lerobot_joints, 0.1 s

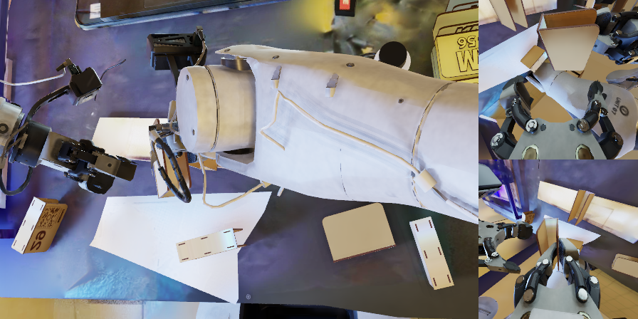R joints 43 -68 -39 -109 89 22 20, 354 47 230, 5 55 -83, 14 -83 -54, 3. L joints 141 36 -130 -104 -72 -4 -61, 310 129 238, -30 -72 -62, -4 -64 76, 111. Camera 235 -201 859, 14 25 -96, -1 -97 -26
{"right_j1.pos": 43.0, "right_j2.pos": -67.9, "right_j3.pos": -39.1, "right_j4.pos": -109.2, "right_j5.pos": 88.8, "right_j6.pos": 22.5, "right_j7.pos": 20.5, "right_grip.pos": 3, "left_j1.pos": 141.4, "left_j2.pos": 36.4, "left_j3.pos": -129.5, "left_j4.pos": -104.4, "left_j5.pos": -71.8, "left_j6.pos": -3.9, "left_j7.pos": -60.7, "left_grip.pos": 92}

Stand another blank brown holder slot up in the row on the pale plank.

{"right_j1.pos": 45.4, "right_j2.pos": -66.0, "right_j3.pos": -40.4, "right_j4.pos": -111.7, "right_j5.pos": 88.8, "right_j6.pos": 29.5, "right_j7.pos": 19.7, "right_grip.pos": 0, "left_j1.pos": 138.5, "left_j2.pos": 40.4, "left_j3.pos": -129.8, "left_j4.pos": -110.2, "left_j5.pos": -61.9, "left_j6.pos": -5.3, "left_j7.pos": -57.6, "left_grip.pos": 59}
